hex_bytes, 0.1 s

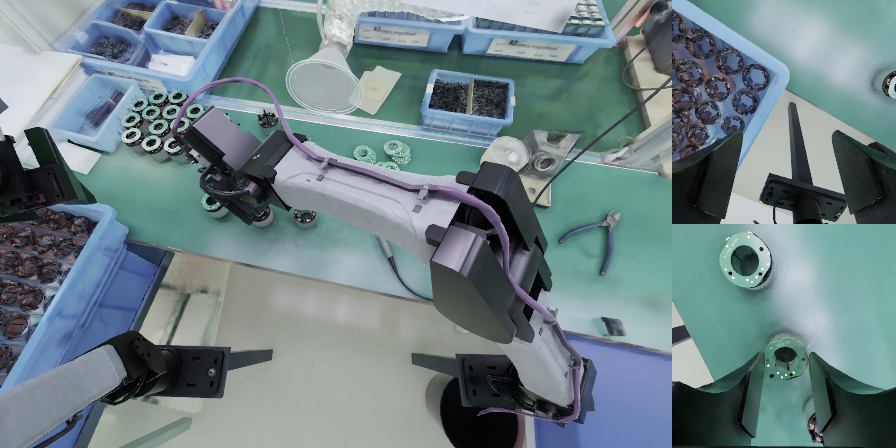R -179 490 257, -51 79 34, 55 -1 84, 42. L -439 374 198, -15 87 46, 95 0 31, 84. Camera 556, -2 92 39, 100 2 0

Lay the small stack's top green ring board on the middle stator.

7FB7FF805800800800A52800800800800800800061
